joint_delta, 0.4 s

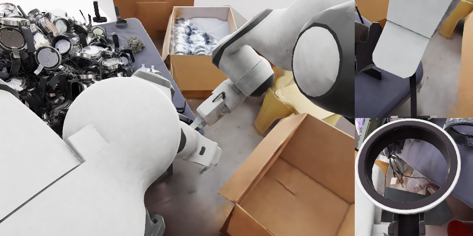R joints 13 32 -4 -114 55 98 -32, 457 -73 119, -53 72 -46, 48 -19 -85, 45. L joints -92 39 58 -136 59 200 -41, 411 -55 97, 50 -19 -85, -42 -91 -5, 3. Camera 32 -32 696, 62 2 -78, 2 -100 -1

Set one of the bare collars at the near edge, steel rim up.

R498497503498503500498493 L500500500500500500500497
